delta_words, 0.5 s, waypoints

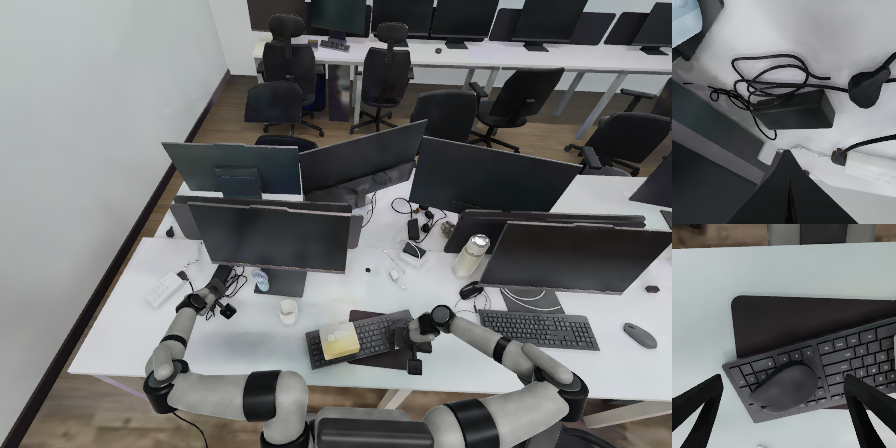R 268 1042 335, -1 100 -2, -100 -1 6, 89. L -418 1051 545, -10 80 59, -71 36 -61, 0. Camera 1176, 2 77 64, 100 -3 0

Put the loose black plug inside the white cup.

R right 0 tipaway 0 open 1 L left 16 down 33 near 32 tipnear 9 cw 11 tipleft 11 open 20
